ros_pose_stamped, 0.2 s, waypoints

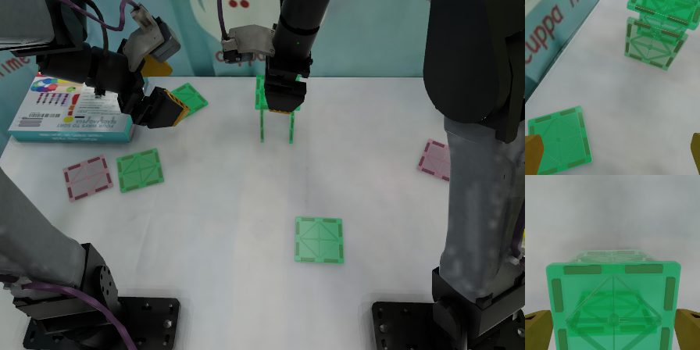R 359 -1 106, 3 22 -98, 100 -1 3, 73. L 349 169 113, 32 -69 -65, -91 -42 0, 93. Camera -91 3 548, 53 3 -85, 3 -100 -2
right_pose: {position: {x: 0.3595, y: -0.0012, z: 0.1057}, orientation: {x: -0.705, y: -0.701, z: -0.090, w: 0.066}}
right_gripper: {position: 0.0734}
left_pose: {position: {x: 0.3486, y: 0.1694, z: 0.1128}, orientation: {x: 0.765, y: -0.488, z: 0.354, w: 0.226}}
left_gripper: {position: 0.0925}

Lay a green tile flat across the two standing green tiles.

right_pose: {position: {x: 0.3597, y: -0.0009, z: 0.0976}, orientation: {x: -0.705, y: -0.701, z: -0.084, w: 0.064}}
right_gripper: {position: 0.0320}
left_gripper: {position: 0.0930}
